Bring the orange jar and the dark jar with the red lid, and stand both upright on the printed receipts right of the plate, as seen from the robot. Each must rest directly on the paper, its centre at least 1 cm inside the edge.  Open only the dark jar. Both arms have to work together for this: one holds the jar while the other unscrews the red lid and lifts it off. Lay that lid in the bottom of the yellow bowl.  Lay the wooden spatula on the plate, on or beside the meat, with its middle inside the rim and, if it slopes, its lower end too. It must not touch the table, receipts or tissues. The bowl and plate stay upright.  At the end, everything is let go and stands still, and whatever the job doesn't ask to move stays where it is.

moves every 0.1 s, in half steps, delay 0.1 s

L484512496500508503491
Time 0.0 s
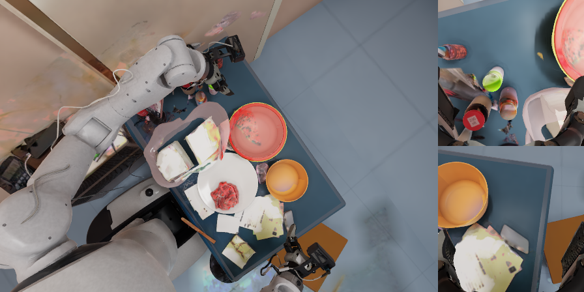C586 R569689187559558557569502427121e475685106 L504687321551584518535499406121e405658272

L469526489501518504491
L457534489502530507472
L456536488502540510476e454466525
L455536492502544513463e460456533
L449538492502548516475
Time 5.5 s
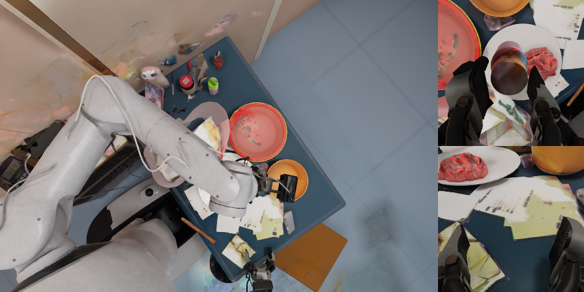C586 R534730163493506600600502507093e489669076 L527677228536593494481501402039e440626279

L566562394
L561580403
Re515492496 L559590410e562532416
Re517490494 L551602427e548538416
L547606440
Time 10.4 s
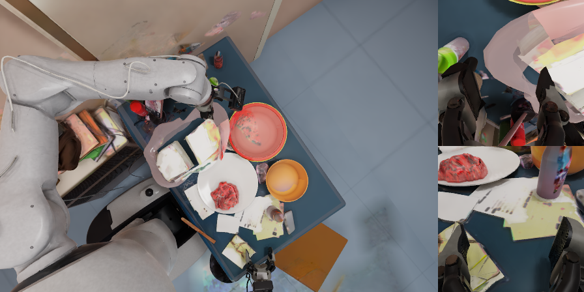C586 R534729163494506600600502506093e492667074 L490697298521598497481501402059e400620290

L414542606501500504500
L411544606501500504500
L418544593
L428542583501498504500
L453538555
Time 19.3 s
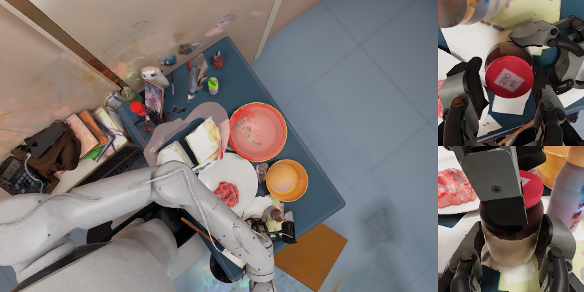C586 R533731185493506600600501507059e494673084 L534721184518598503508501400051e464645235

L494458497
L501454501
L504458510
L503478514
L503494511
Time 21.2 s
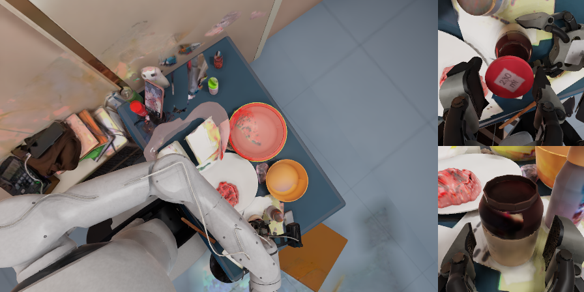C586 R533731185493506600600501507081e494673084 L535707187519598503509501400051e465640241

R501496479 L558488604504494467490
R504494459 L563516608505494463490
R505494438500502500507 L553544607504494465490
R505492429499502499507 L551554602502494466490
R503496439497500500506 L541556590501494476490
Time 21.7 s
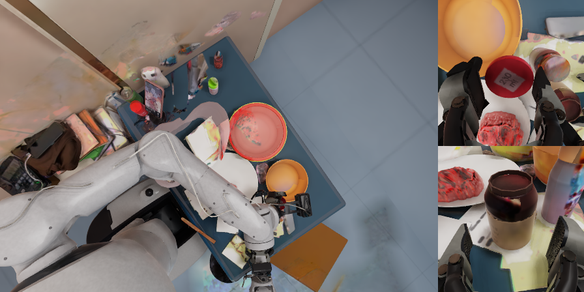C586 R533729177494505600600501506088e494671080 L552708213550586508513502401051e456645254

R505496455 L535554579501494484490
R502498477 L525538555501496490490
R501502490 L513526538e491518492
R501500496 L509512517
L503504503
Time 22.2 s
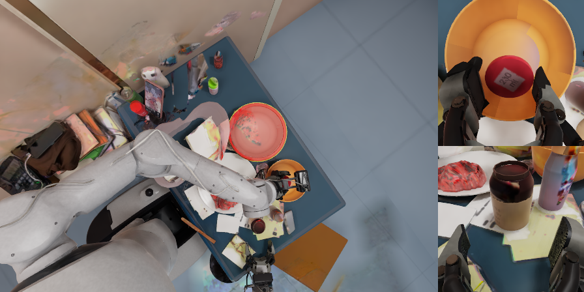C586 R534728170493505600600501507092e494667076 L560717229559580511516501401051e451651255

L500500494
hold
hold
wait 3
L508522500
L517542500
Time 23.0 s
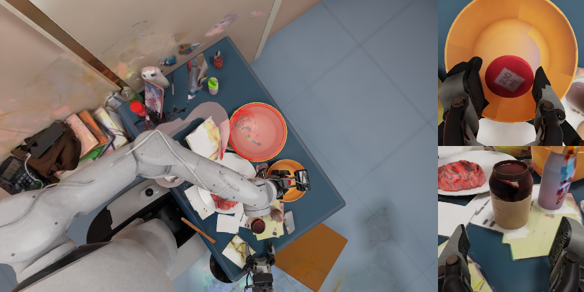C586 R534728169493506600600501506092e494667075 L560718229559580510516501401051e451652253

L521564501
L527574501
L521570504
L517560505
L511542505
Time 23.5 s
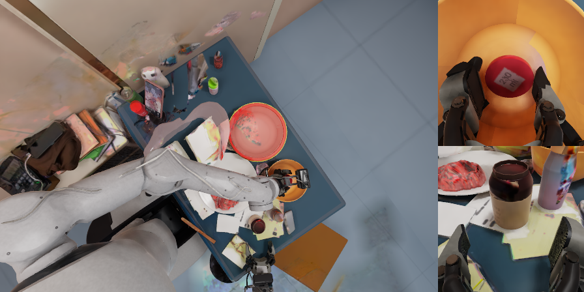C586 R534728169493506600600501506092e494667075 L566733229559580510516501401051e456654241

L507528501
L504514501500500500515
L501504501500500500515
L500500503500498500512
hold
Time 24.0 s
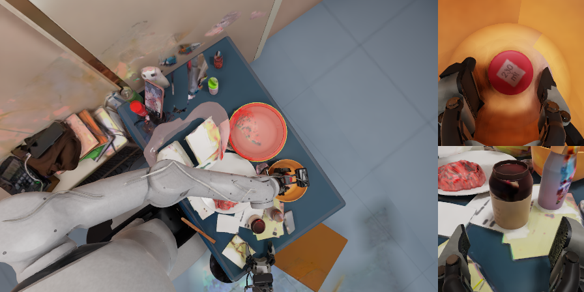C586 R534728169493506600600501506092e494667075 L567739229559580510516501401063e459654234

hold
hold
hold
hold
hold
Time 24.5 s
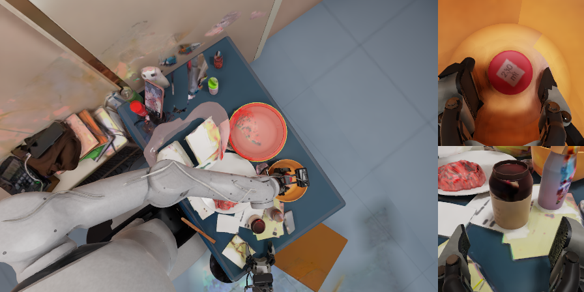C586 R534728169493506600600501506092e494667075 L568739229559580510516501401064e459654234

hold
hold
R490496479 L493480499
R480490458 L486460497
R451490450483492492500 L479438496
R426488453466482484500 L473424496
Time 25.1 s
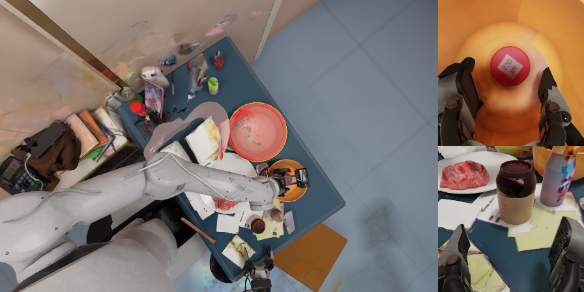C586 R531727164493508599600500507092e494662071 L565733229558581511518501402064e456654241

R416490469456474479494 L468410508
R419496486450470477494 L462404519
R428496500450470474485 L456406549501498499500
R431496505450470474488 L450412569500494497500
R435498510449468475480 L445424589500488497500e436484572
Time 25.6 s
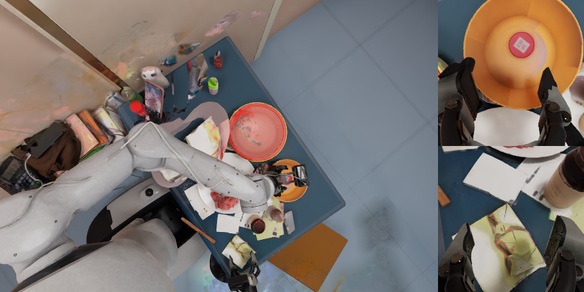C586 R515727160481547586595488528083e498642058 L557713233558581511518501402064e448650259

R438498512452468475486 L441434593503486497500e432488562
R444494521453470474479 L439442594501488499500
R445494525453472474485 L441446596501488499500
R443492539459472474479 L449452590501490499500
R440492545459470474486 L455460576501494499500
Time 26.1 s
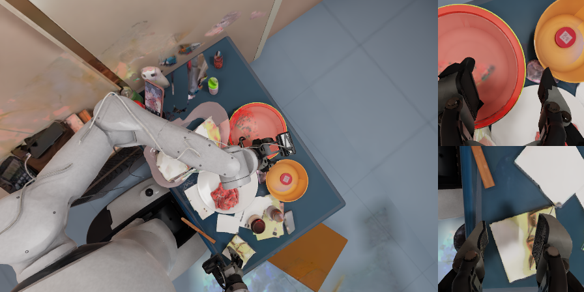C586 R500730159478587545580490558052e502643060 L542696256558580518529501404064e431645275

R430496552459470477485e486642615 L468472553e458496518
R422498558457470475491e546614651 L478482534e470502508
R430496555469474481495e600558647 L487494513
R450496543481478485500e625506632 L494500506
R488500521493486487500e580488575
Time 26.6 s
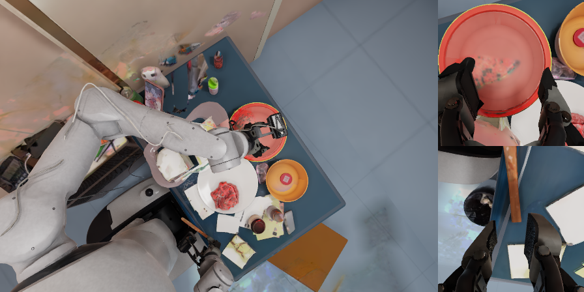C586 R482731167489599506566502575031e506668085 L535690269558579521532501405064e422643280

R509500511500492494500
R506500503
hold
hold
hold
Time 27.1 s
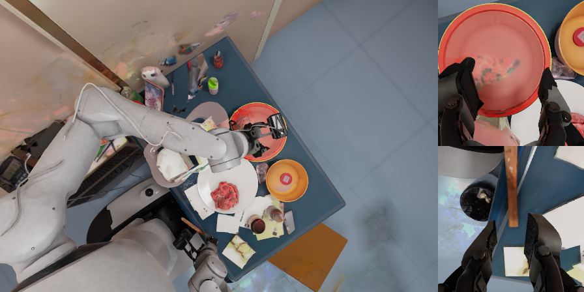C586 R481731169492600504562502578031e515666093 L535690268558579520532501405064e422643280

hold
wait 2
R499520501
R500538503500498500500
R497540500499496499500
R494534500e513498515
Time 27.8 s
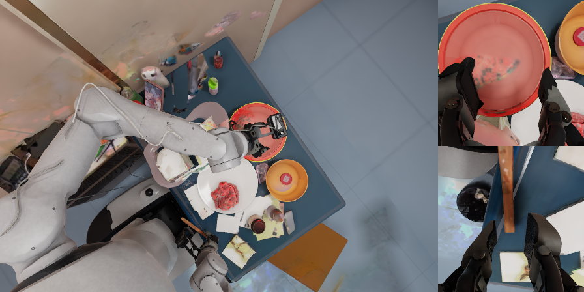C586 R482734170493600505562501579031e515666093 L534690268558579520532501405064e422643280

R493526502e519492515
R503516503
R500512503
R497510503
R499506501501500501470
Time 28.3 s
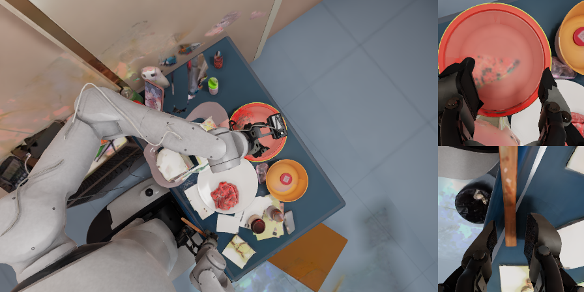C586 R482740170493600504561501579031e517666095 L534690268558579520532501405064e422643280

R499506501501500501470e509494506
R500500500500500500483
R500500500500500500489
R499500501501500501489
R499502501500500500489
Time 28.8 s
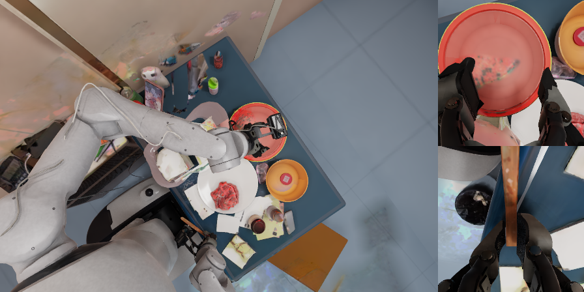C586 R481740170492600505560501580012e518665096 L534690268558579520532501405064e422643280

R500502500
hold
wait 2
R500500500500500500519
R500500500500500500519
R500500500500500500515
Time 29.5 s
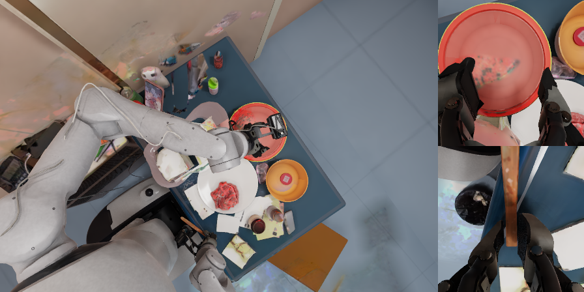C586 R481740170492600505560501580015e518665096 L534690268558579520532501405064e422643280

hold
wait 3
R497502503
R496502507
R497502506499500499471
R499502501499500499470
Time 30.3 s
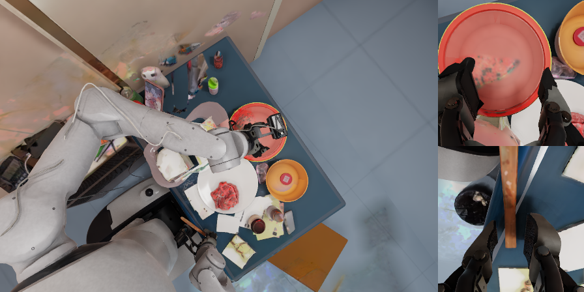C586 R481740171493600504560501580024e518666097 L534690268558579520532501405064e422643280

R499502501500500500483
R500500500500500500489
R500500500500500500489
R500502500500500500489
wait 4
R503478503
R506456506
R530430532
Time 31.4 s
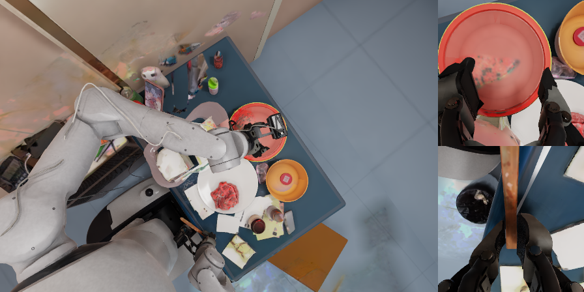C586 R480740170493600503560502580012e518666097 L534690268558579520532501405064e422643280

R556420551e552466542
R580428578e562456560
R595442589504500496490
R602458593504500496490
R599466596506498500490
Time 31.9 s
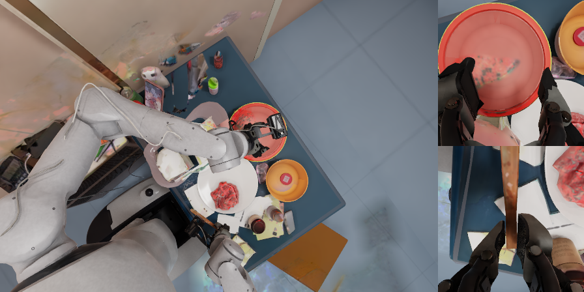C586 R493724183491600502560503580012e528659108 L534690268558579520532501405064e422643280

R588482602510482510490e536454566
R581496609514468517490e532452570
R577514608506488506490
R564530612500512497490
R534536606496524493490
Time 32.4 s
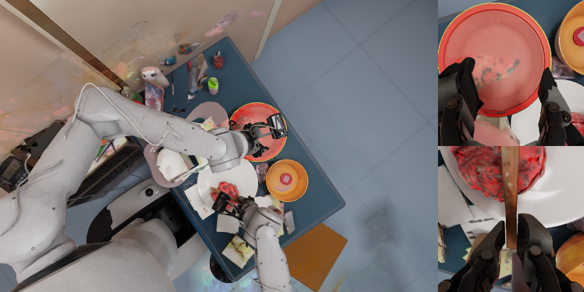C586 R517723211484598508550501587012e534651127 L534690268558579520532501405064e422643280

R526536592491538486490e475486609
R512534571493528490490e480480589
R512530551494512492490
R509530525497506494490
R499526510
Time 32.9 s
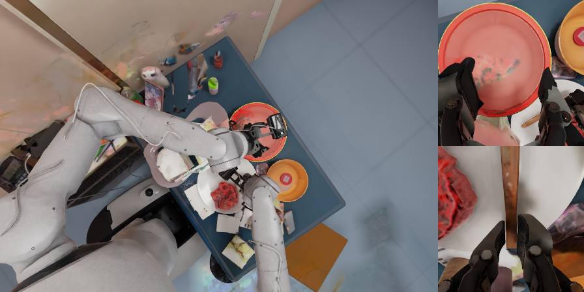C586 R522732228493600505567501574012e528650148 L534690268558579520532501405064e422643280

R497526500
R497524497e497496509
R496514499e502494507
hold
hold
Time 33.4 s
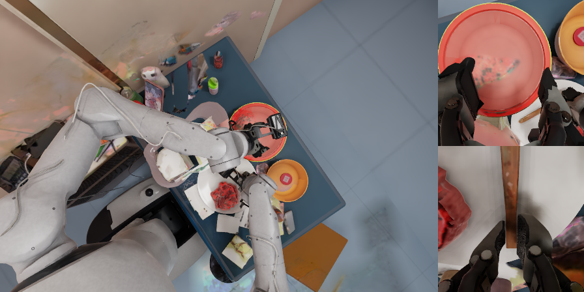C586 R522737230494600505567501574012e527651151 L534690268558579520532501405064e422643280

hold
hold
R500500500500502500519
R500500500500500500519
R500500500499500501515
hold
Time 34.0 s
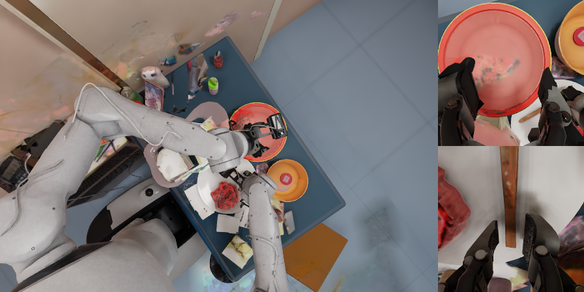C586 R522737229494600505568501574028e527651151 L534690268558579520532501405064e422643280

hold
hold
hold
R501476499
R503452497
R520424488507500504500
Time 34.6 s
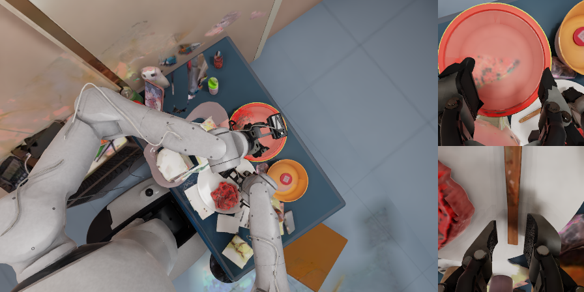C586 R522734229493600504568502574030e528649150 L534690268558579520532501405064e422643280

R534408477510500507500
R552412464511502511500
R555422461514502514500e548450424
R546446467510502510500e536454443
R538464473506502503500
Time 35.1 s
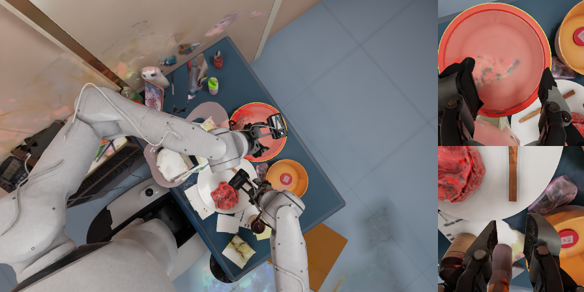C586 R529714223483598513567502574030e538641137 L534690268558579520532501405064e422643280

R514486486
R507496493
hold
hold
hold
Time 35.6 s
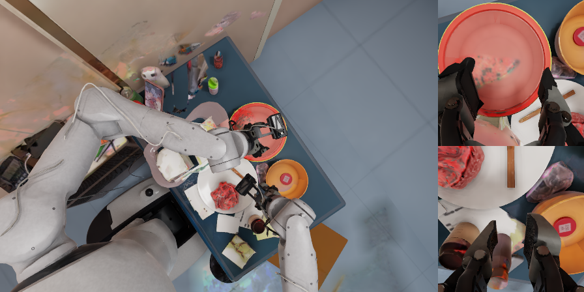C586 R532711221482597515568501574030e540638133 L534690268558579520532501405064e422643280

hold
hold
hold
hold
hold
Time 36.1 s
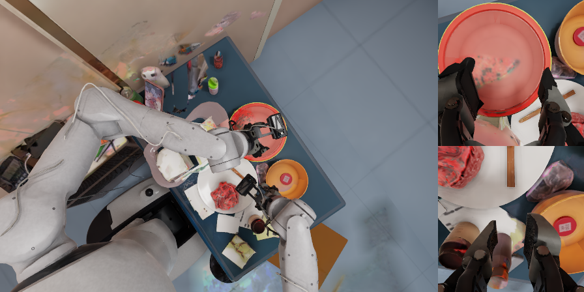C586 R532711221482597515568501574030e540638133 L534690268558579520532501405064e422643280

hold
hold
hold
hold
hold
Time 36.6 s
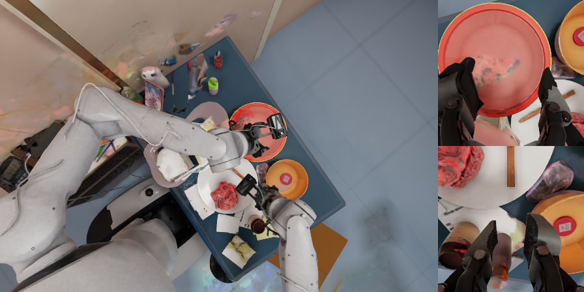C586 R532711221482597515568501574030e540638132 L534690268558579520532501405064e422643280

done
